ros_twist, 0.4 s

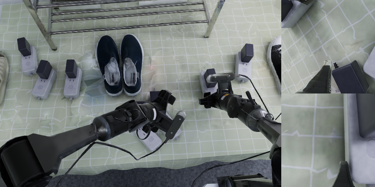R 310 -290 32, 49 1 -87, 3 -100 0, 51. L 247 -103 103, 32 -48 -82, -66 51 -55, 78. Camera -3 -6 854, 39 -2 -92, -7 -100 0

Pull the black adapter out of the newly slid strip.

right_twist: {linear: {x: -0.116, y: 0.072, z: 0.000}, angular: {x: 0.00, y: 0.00, z: 0.28}}
right_gripper: {position: 0.048}
left_twist: {linear: {x: -0.027, y: -0.003, z: 0.000}, angular: {x: -0.32, y: 0.16, z: 0.28}}
left_gripper: {position: 0.078}
